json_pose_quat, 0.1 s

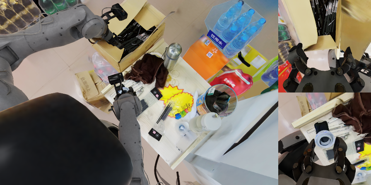R 295 153 54, 19 38 -91, 90 -44 0, 63. L 428 349 203, 35 -3 -94, -7 -100 0, 120. Camera 217 -46 1083, 13 15 -98, 72 -70 -1
{"right": {"position": [0.295, 0.153, 0.054], "rotation": [0.116, -0.828, -0.516, -0.184], "gripper": 0.063}, "left": {"position": [0.428, 0.349, 0.203], "rotation": [0.007, 0.984, -0.032, 0.176], "gripper": 0.120}}

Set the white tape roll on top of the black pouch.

{"right": {"position": [0.296, 0.156, 0.047], "rotation": [0.115, -0.828, -0.517, -0.187], "gripper": 0.040}, "left": {"rotation": [0.006, 0.984, -0.032, 0.177]}}
